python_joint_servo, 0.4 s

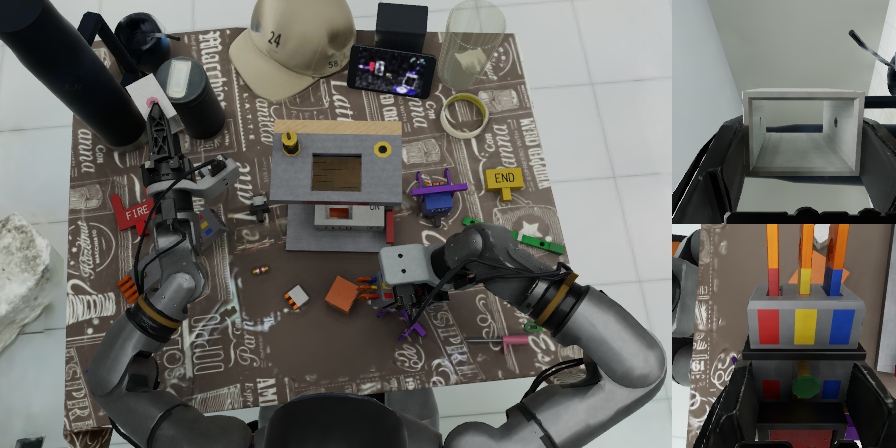R joints -82 -75 75 -21 54 30 60, 216 -74 124, -18 50 -85, 98 14 -12, 44. L joints -40 61 -32 -14 40 47 -11, 423 249 250, 97 18 13, 12 11 -99, 53. Camera 103 1 873, 27 2 -96, 1 -100 -2
right.servo_j([-1.436, -1.316, 1.306, -0.364, 0.942, 0.529, 1.049])
right.gripper.move(0.044)
left.servo_j([-0.706, 1.069, -0.562, -0.239, 0.694, 0.812, -0.200])
left.gripper.move(0.053)

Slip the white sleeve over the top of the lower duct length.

right.gripper.move(0.000)
left.servo_j([-0.647, 1.364, -0.542, -0.316, 0.859, 0.347, 0.219])
left.gripper.move(0.012)
